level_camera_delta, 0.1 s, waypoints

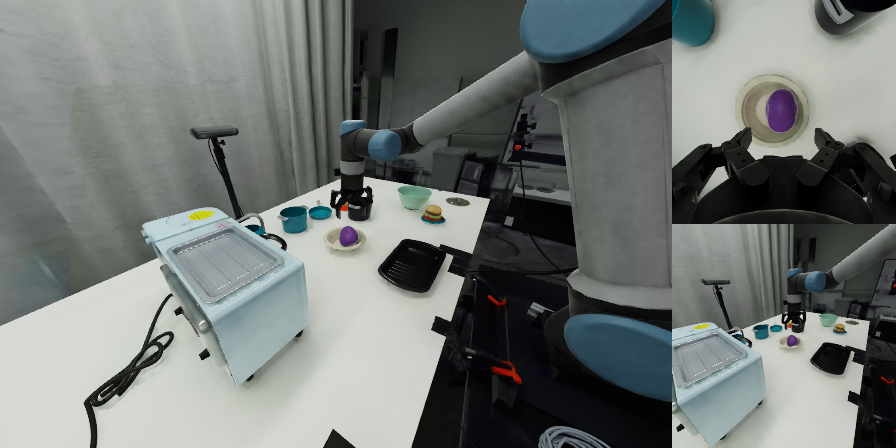R 48 343 699, 0 100 0, 97 0 26, 85. Camera 469, -1 48 88, 100 2 0

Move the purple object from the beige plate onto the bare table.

R492516506498500501500
